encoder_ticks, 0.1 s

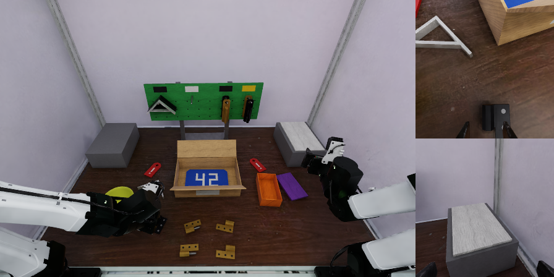R joints 8 78 12 62 23 3, 354 -419 170, 96 -26 -8, -27 -96 -2, 94. L joints -65 77 30 -15 -27 -39, 184 182 53, 58 -20 -79, -33 -94 -1, 32. Camera -162 2 664, 77 0 -63, 0 -100 0
2142,2937,2182,2750,2313,2087,94,1308,2921,2387,1881,1746,1601,32

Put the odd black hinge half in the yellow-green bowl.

2142,2937,2182,2750,2313,2087,94,1307,2921,2387,1882,1745,1601,31
